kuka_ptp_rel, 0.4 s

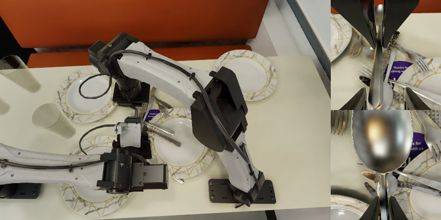R joints 54 123 113 -81 0 54, 242 -37 120, -1 -1 -100, 0 -100 1, 11. L joints -88 124 92 -53 -63 -86, 164 -45 114, 89 -1 -45, 1 -100 3, 39. Camera -47 -145 688, 44 2 -90, 2 -100 -2

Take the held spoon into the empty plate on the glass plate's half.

R: GRIP(0.0)
L: PTP_REL {A1 1.19, A2 -0.63, A3 -2.76, A4 5.52, A5 -0.21, A6 3.29}
L: GRIP(37.5)
